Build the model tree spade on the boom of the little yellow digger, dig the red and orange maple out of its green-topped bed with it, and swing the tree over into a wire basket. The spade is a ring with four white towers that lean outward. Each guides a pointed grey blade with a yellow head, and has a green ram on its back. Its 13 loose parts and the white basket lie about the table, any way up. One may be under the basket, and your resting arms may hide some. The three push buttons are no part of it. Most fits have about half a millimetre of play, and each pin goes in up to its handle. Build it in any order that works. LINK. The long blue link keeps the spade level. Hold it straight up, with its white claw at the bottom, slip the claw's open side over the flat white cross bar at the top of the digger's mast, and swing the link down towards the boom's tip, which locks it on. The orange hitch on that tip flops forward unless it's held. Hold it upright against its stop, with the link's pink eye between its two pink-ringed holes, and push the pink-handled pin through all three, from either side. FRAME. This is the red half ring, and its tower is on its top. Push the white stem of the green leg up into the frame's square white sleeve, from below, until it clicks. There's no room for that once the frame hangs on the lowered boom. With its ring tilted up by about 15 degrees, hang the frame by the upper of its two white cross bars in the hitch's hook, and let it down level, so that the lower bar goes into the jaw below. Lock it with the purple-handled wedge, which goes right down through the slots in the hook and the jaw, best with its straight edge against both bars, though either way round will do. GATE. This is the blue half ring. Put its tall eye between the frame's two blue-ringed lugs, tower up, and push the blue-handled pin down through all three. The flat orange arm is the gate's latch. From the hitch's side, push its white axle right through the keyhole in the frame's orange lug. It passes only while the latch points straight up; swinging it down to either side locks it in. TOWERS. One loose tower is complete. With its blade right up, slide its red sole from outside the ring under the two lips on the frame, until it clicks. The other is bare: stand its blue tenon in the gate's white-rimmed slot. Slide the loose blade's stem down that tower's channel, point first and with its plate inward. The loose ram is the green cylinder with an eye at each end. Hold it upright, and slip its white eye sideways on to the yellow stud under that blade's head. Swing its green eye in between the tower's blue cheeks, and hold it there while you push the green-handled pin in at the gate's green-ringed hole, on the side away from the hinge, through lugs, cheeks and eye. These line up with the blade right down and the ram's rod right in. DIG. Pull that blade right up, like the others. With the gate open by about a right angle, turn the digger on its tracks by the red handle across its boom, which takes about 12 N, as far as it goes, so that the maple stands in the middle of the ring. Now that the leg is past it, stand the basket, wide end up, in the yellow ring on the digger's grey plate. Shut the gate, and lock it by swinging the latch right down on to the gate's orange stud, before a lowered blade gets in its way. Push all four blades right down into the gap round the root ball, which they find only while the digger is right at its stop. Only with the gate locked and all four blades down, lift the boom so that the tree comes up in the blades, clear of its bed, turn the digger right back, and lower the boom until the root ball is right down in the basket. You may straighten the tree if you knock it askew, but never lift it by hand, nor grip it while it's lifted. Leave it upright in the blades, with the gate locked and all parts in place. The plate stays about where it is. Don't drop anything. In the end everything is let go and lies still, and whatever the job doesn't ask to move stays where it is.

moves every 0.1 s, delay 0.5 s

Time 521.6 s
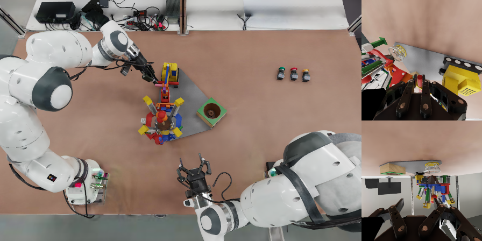C570 R501718289476513596403499476084e576611255 L461725388553576462504542591016e390609318

L494518502510497499490
L494518502510497499490
L494518502510497499490
L494517502510498499490
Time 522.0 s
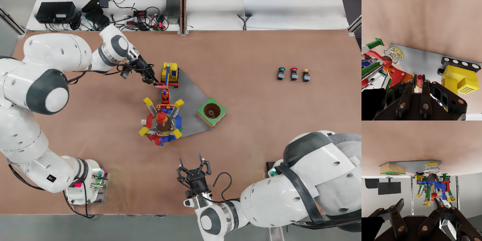C570 R501718289476513596403499476084e576611255 L461727387553579469504534594016e389606315

L494517503509498499490
L494517503509498499490
L494516503509498499490
L494516503509498499490
